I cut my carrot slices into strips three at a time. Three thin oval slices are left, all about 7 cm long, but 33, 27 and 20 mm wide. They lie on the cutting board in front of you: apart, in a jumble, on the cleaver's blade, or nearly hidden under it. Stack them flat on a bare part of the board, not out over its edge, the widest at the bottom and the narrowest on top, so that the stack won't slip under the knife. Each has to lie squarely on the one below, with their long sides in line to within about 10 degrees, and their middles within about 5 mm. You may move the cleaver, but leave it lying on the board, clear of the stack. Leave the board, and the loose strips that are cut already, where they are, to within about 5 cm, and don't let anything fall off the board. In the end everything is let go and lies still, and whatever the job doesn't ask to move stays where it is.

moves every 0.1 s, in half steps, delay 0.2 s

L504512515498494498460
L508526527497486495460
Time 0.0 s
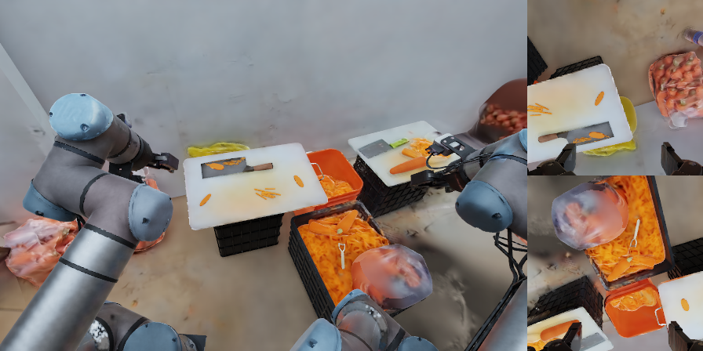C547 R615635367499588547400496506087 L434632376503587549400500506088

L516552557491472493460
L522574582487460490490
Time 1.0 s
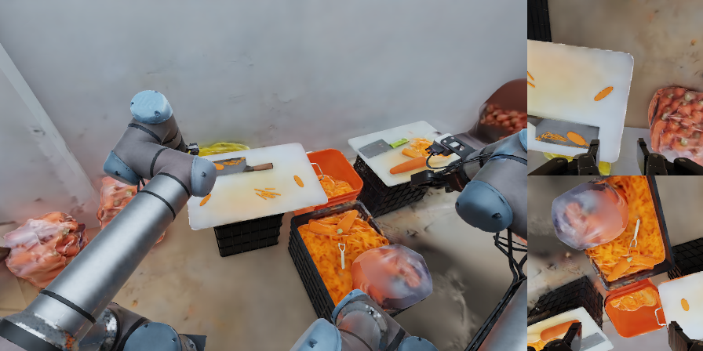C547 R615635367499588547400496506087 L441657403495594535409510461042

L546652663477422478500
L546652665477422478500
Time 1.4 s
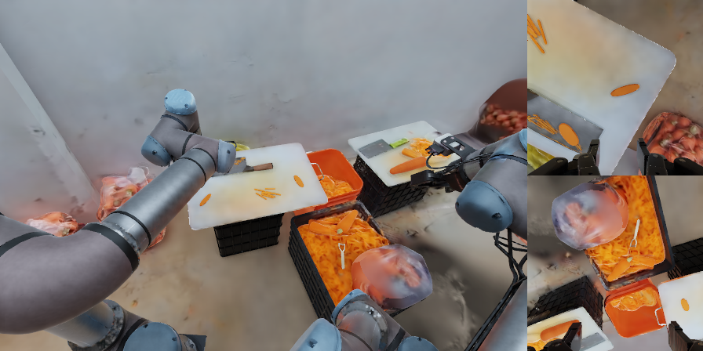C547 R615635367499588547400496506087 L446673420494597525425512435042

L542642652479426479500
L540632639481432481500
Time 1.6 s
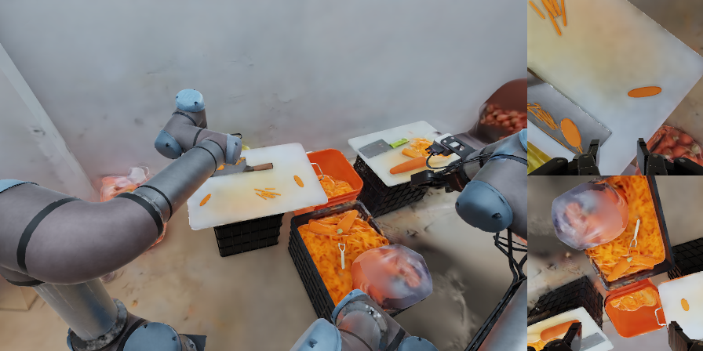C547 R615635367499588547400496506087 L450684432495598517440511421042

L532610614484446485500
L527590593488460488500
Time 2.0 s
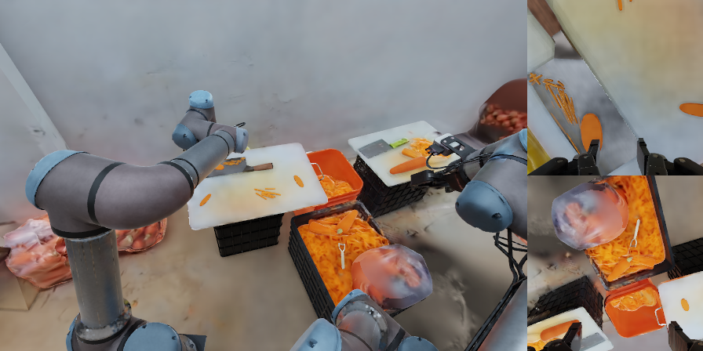C547 R615635367499588547400496506087 L455700449499600509466508406042

L508528529496492497500
L504516517
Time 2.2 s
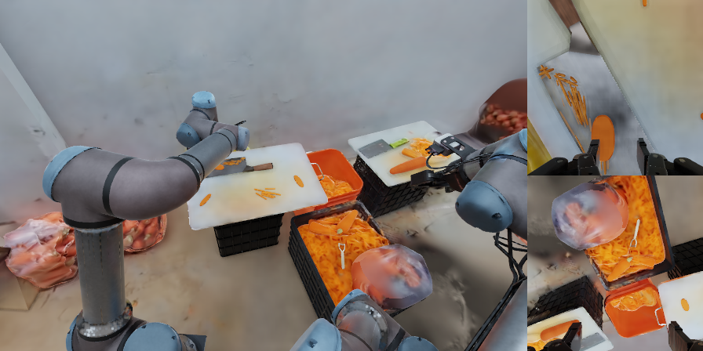C547 R615635367499588547400496506087 L456704454501600507472507404042

L501508508
L499504504
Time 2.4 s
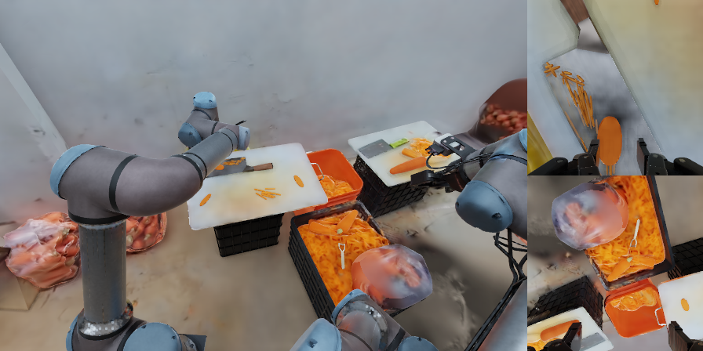C547 R615635367499588547400496506087 L457706456501600506474506404042

hold
hold
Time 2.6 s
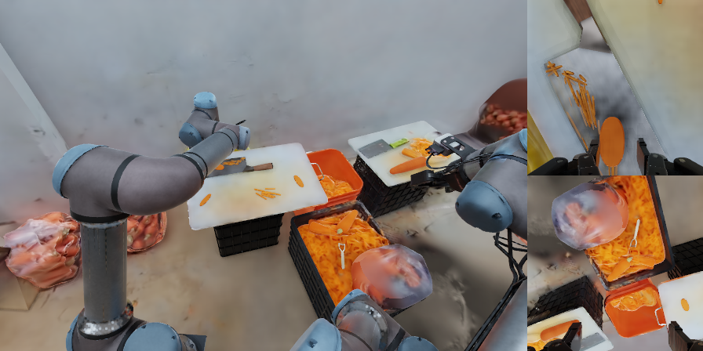C547 R615635367499588547400496506087 L457707457501600506474506404042

hold
hold
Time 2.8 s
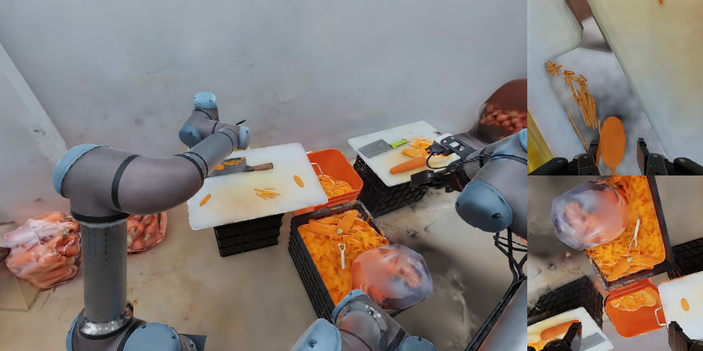C547 R615635367499588547400496506087 L457707457501600506474506404042

L499514506
L498526514
L498538516
L499546518
L500540514
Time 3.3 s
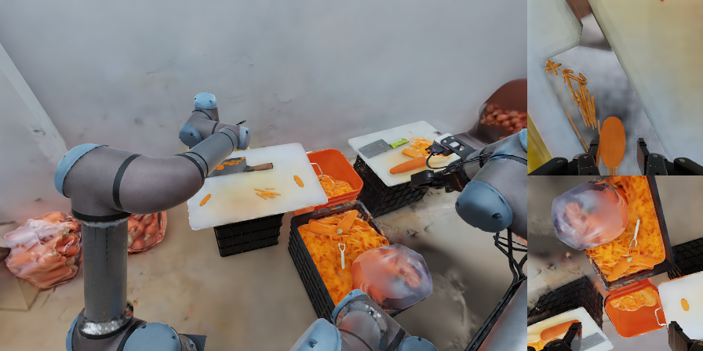C547 R615635367499588547400496506087 L457708457501600505475505403042

L500534510
L501522506
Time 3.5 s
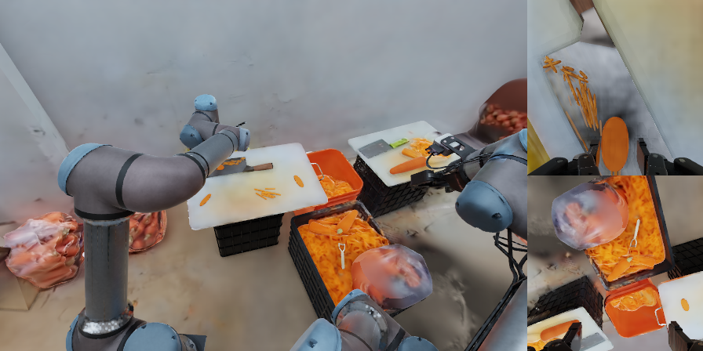C547 R615635367499588547400496506087 L456711458501600505475505403042

L500514502
L500508502
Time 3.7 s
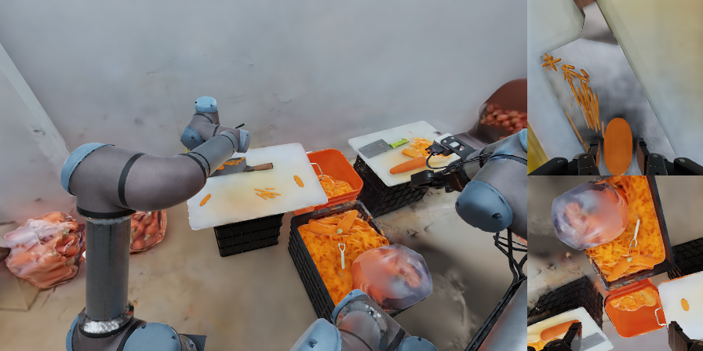C547 R615635367499588547400496506087 L456713459501600505475505403042

L500504500
hold
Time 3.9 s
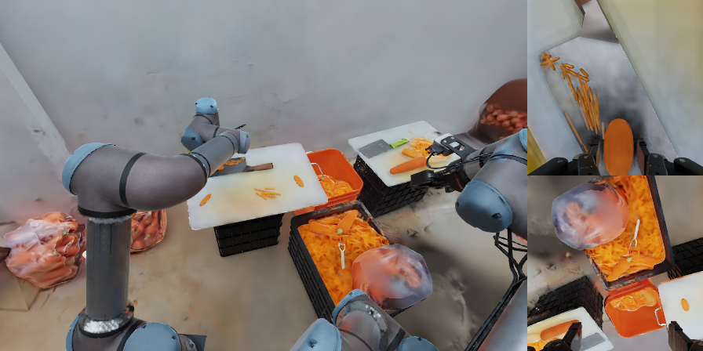C547 R615635367499588547400496506087 L456714459501600505475505403042

hold
hold
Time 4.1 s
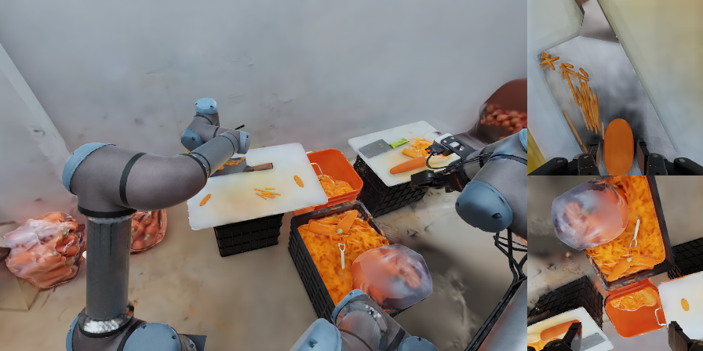C547 R615635367499588547400496506087 L456714459501600505475505403042

hold
hold
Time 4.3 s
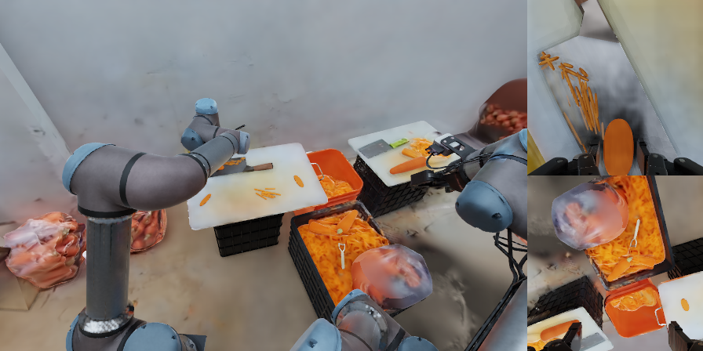C547 R615635367499588547400496506087 L456715459501600505475505403042

hold
hold
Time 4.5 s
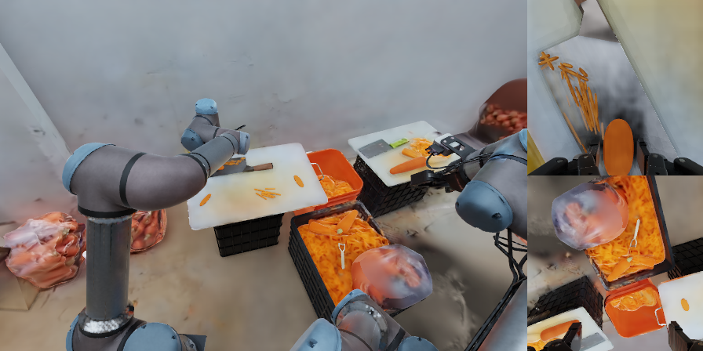C547 R615635367499588547400496506087 L456715459501600505474506403042

L502498500500500500460
L502498500500500500460
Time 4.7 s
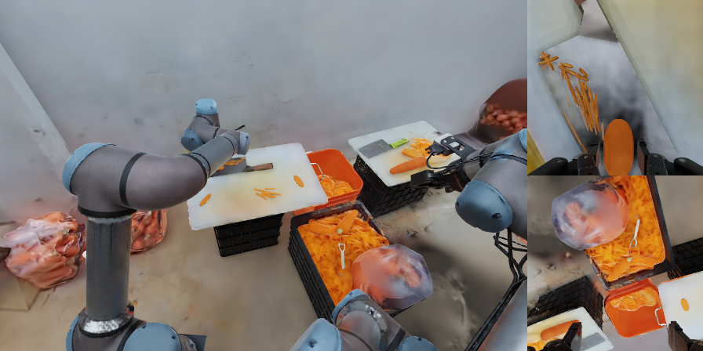C547 R615635367499588547400496506087 L456715459501600506474506404042

L500498500500500500460
hold
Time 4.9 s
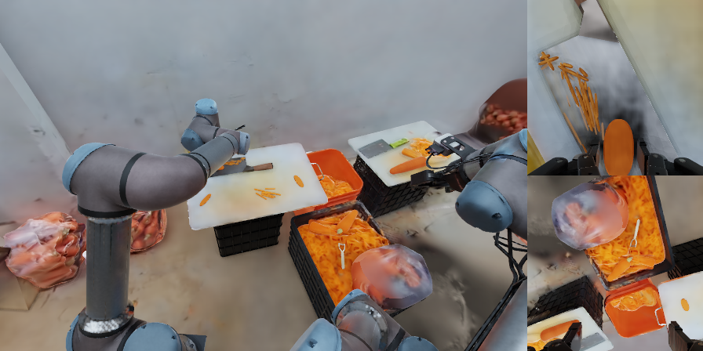C547 R615635367499588547400496506087 L456715459501600506474506404042

L500500500500500500466
L500500500500500500469
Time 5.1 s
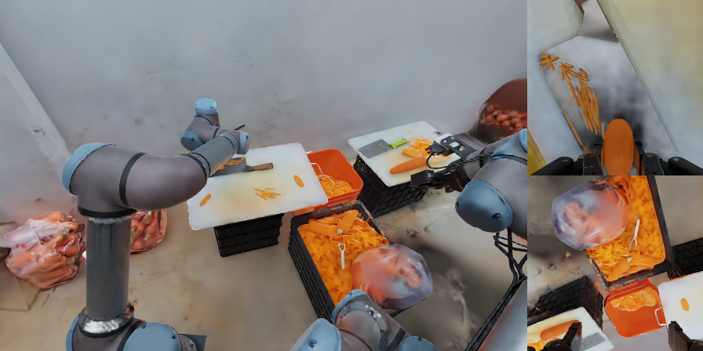C547 R615635367499588547400496506087 L456714459501600506474506404033

L502490500500500500469
L502478498500500500469
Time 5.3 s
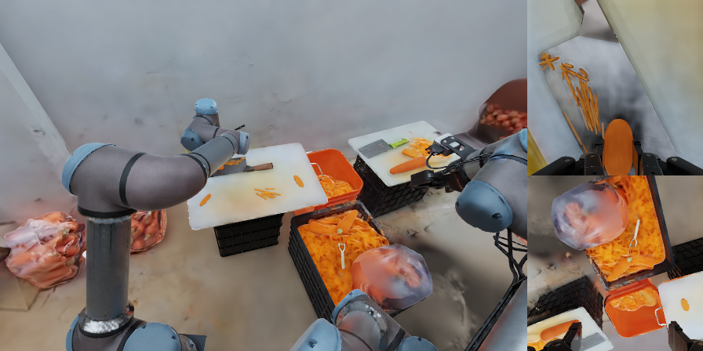C547 R615635367499588547400496506087 L456714459501600506474506404032

L506452485500516502490
L510428471499532504490
L524434431501560506490
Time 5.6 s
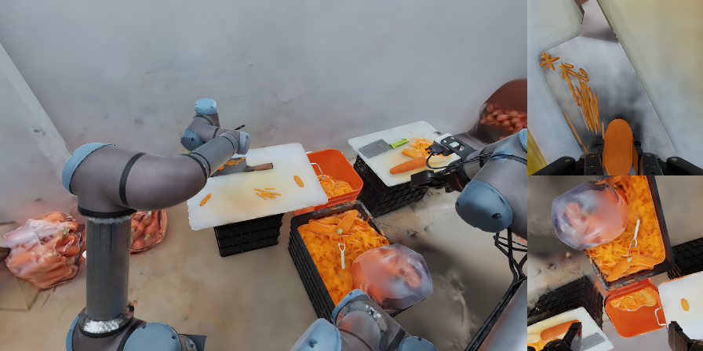C547 R615635367499588547400496506087 L456714459501600506474506404032

L536450394500584510490
L547476361500602512490
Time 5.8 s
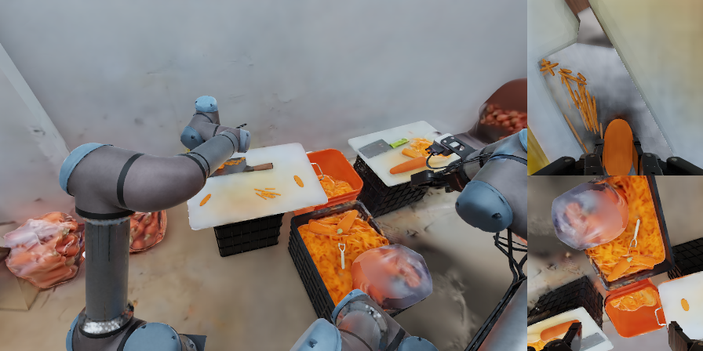C547 R615635367499588547400496506087 L457710458501600506469506405032

L552492340500614512490
L551514348500614512490
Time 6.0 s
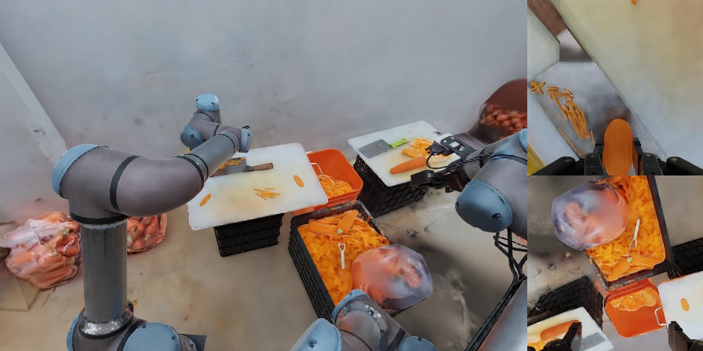C547 R615635367499588547400496506087 L459707452500600506454505411032

L548532355500610510490
L534552394501582508490
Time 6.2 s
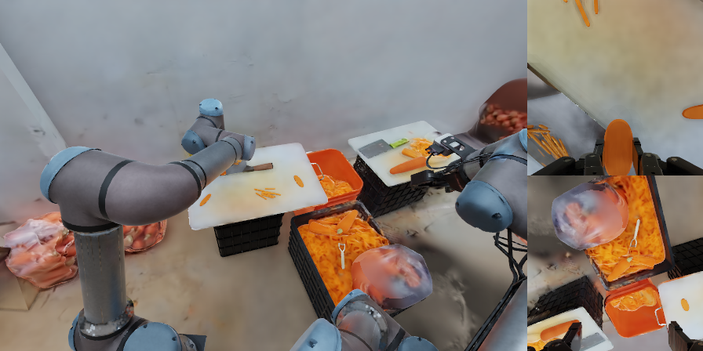C547 R615635367499588547400496506087 L462706443499600506435504424032

L523564429501554504490
L512560459500530502490
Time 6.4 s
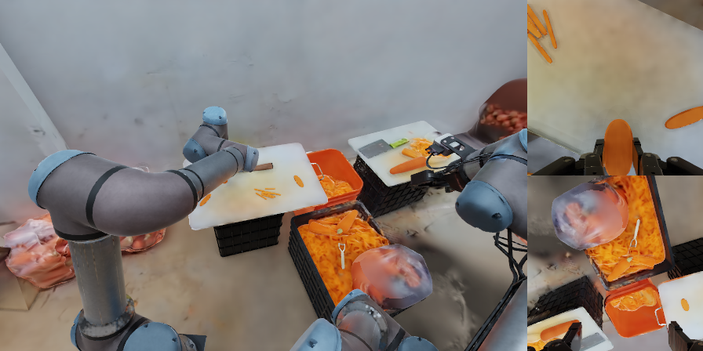C547 R615635367499588547400496506087 L465708434498600506419502441032

L507550481500516502490
L503536490500508500490
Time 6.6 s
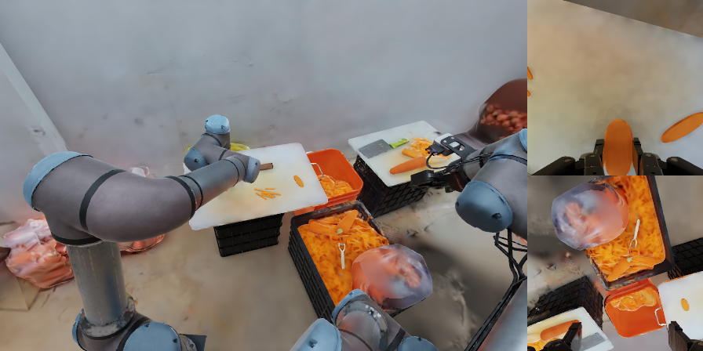C547 R615635367499588547400496506087 L467712429498600506412501453032

L501528496
L500516498
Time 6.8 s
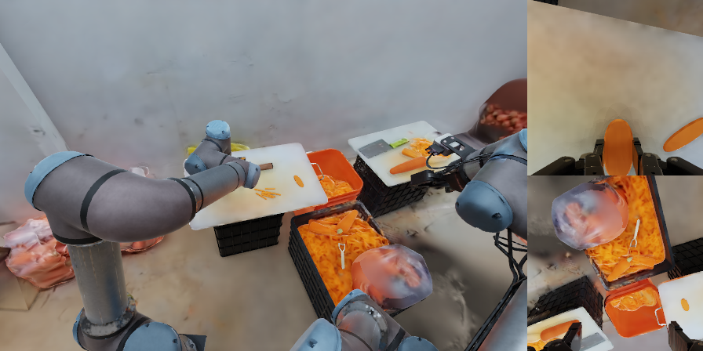C547 R615635367499588547400496506087 L467715427498600506410501456032

L500510500
L500506500
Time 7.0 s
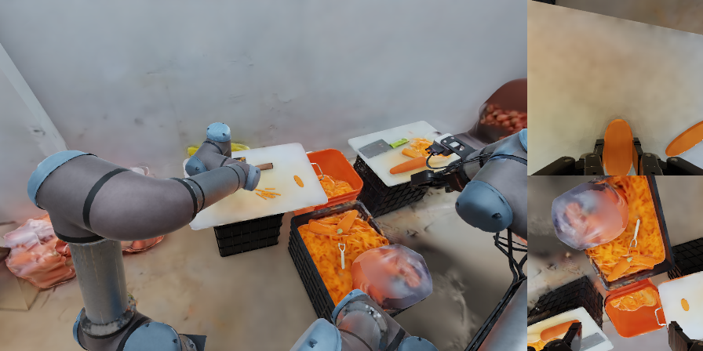C547 R615635367499588547400496506087 L467717427498600506410501457032

hold
hold
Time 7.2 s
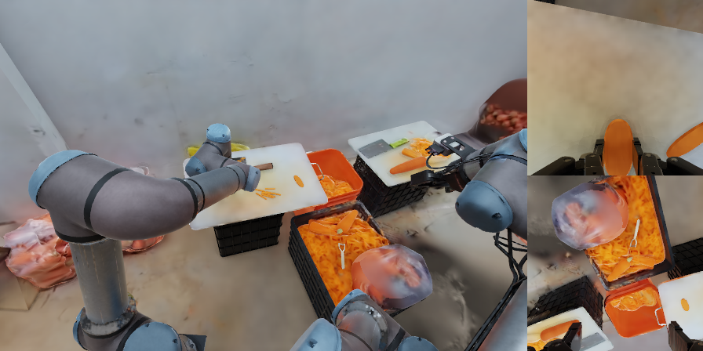C547 R615635367499588547400496506087 L468717427498600506409501458032

hold
hold
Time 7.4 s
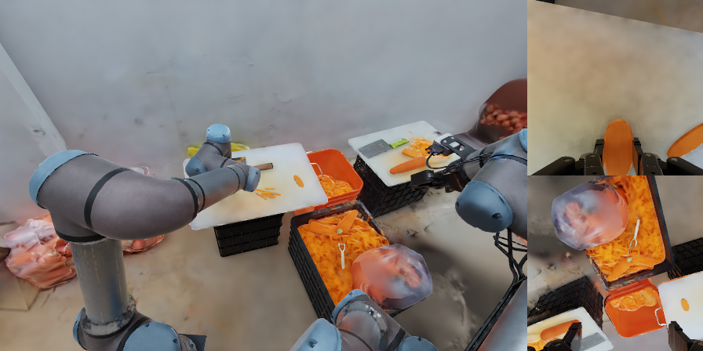C547 R615635367499588547400496506087 L468717427498600506409501458032

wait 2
L500498500500500500515
L500498500500500500515
L500484498500500500515
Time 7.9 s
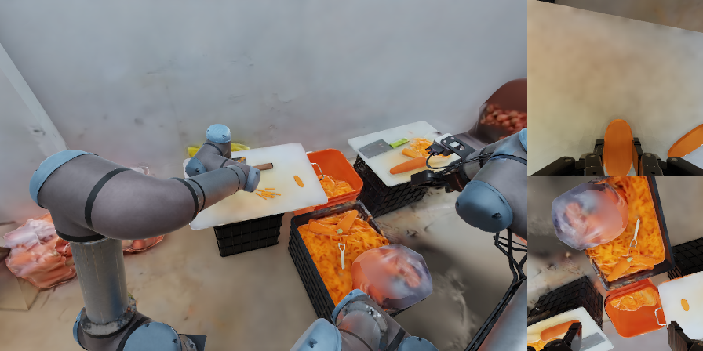C547 R615635367499588547400496506087 L468718427498600506409501458032

L500470498500500500515
L520438499500500500515
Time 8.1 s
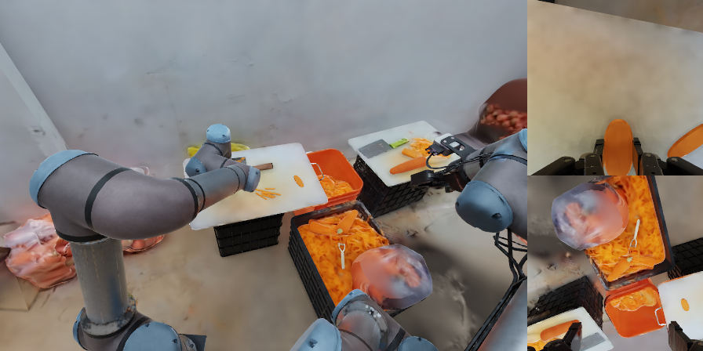C547 R615635367499588547400496506087 L468718427498600506409501458032

L542410502
L599424517
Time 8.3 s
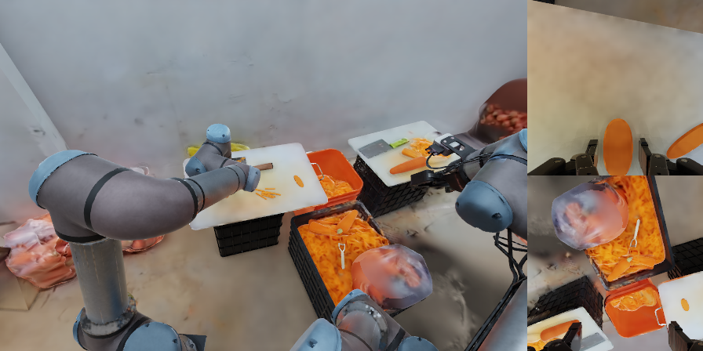C547 R615635367499588547400496506087 L467717427498600506409501458046

L647444528
L688472538
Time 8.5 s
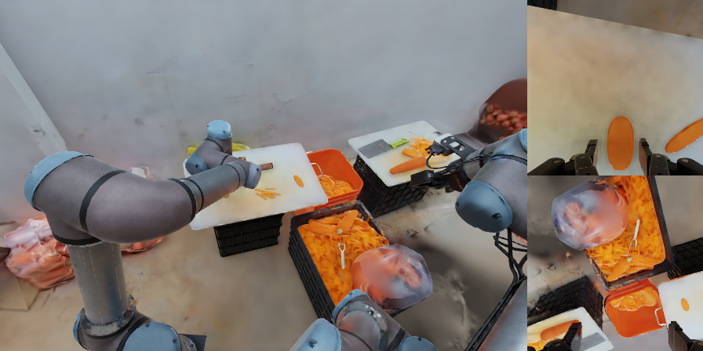C547 R615635367499588547400496506087 L469712427498600506409501458047

L714494544
L727508548
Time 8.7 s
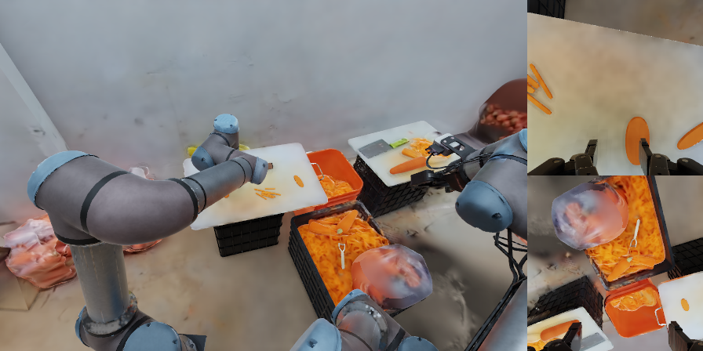C547 R615635367499588547400496506087 L477708429498600507409501458047

L735514549
L737518550
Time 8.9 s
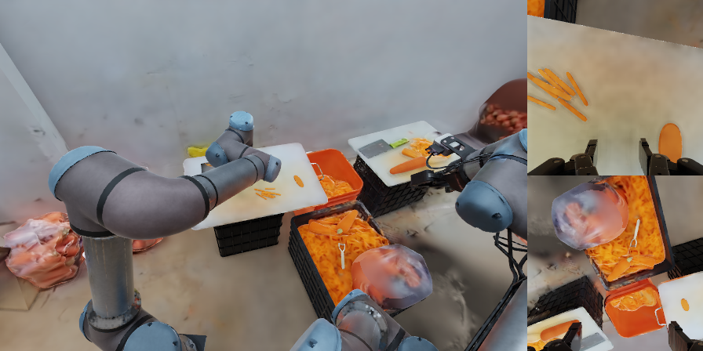C547 R615635367499588547400496506087 L490707432498600507409501458047

L739518550
L722518545
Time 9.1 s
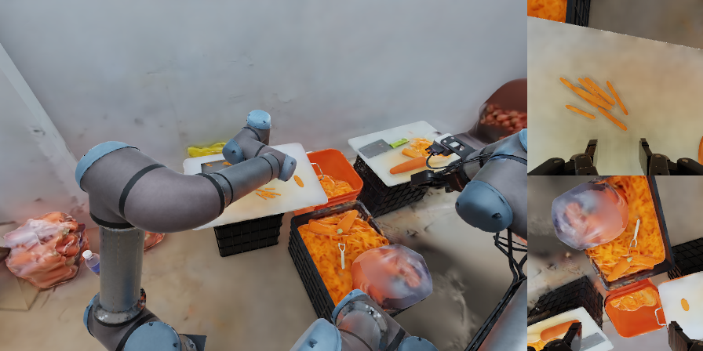C547 R615635367499588547400496506087 L503708435498600507409501458047

L704516543
L669514533
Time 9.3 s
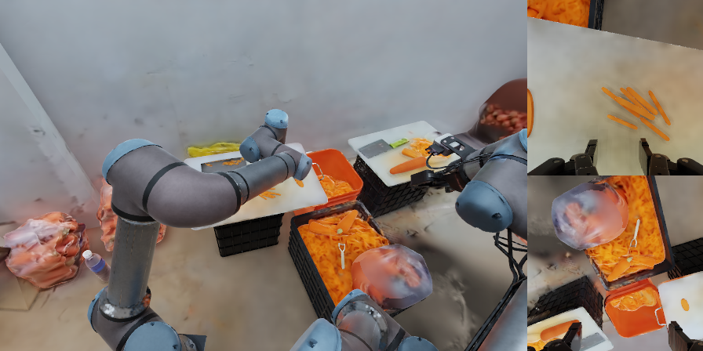C547 R615635367499588547400496506087 L518709438498600507409501458047

L638512527
L598510519
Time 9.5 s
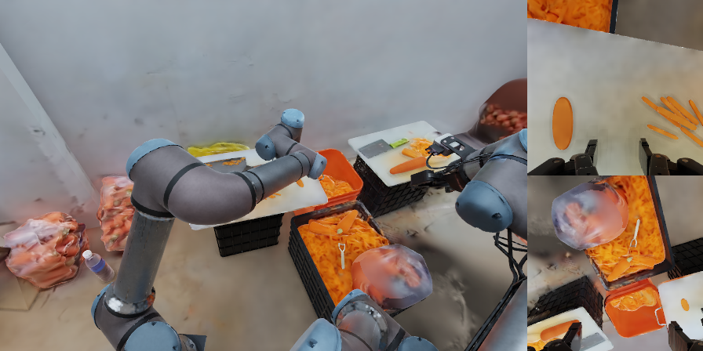C547 R615635367499588547400496506087 L530710441498600507409501458047

L569506512
L542504506
